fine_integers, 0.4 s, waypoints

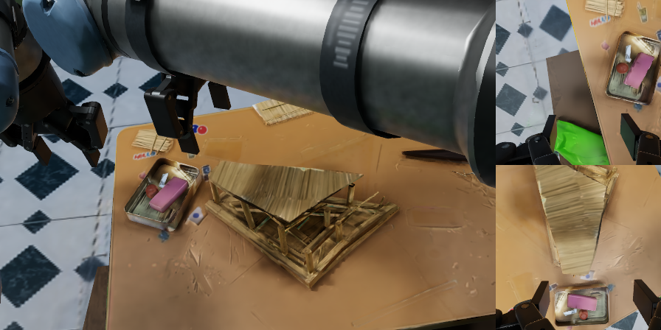R 563 107 173, -9 -5 -99, -88 47 5, 77. L 579 288 137, 14 -3 -99, -20 -98 0, 61. Camera -2 18 714, 68 6 -74, -5 -99 -13
56265,10661,17349,15739,-26001,7,7656,57874,28776,13731,31023,-3158,2172,6075

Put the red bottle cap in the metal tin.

done
